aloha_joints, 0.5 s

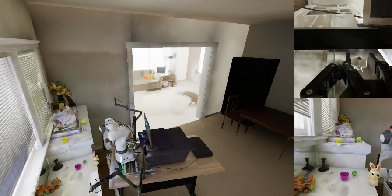R joints -60 88 -7 -92 27 84 -95, 119 -98 -384, -3 100 6, 2 -6 100, 39. Camera -70 1235 1011, -16 -91 -37, -98 18 0
[-1.055, 1.538, -0.127, -1.613, 0.468, 1.466, -1.667, 0.44]

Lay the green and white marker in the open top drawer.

[-1.055, 1.552, -0.126, -1.592, 0.471, 1.444, -1.658, 0.60]
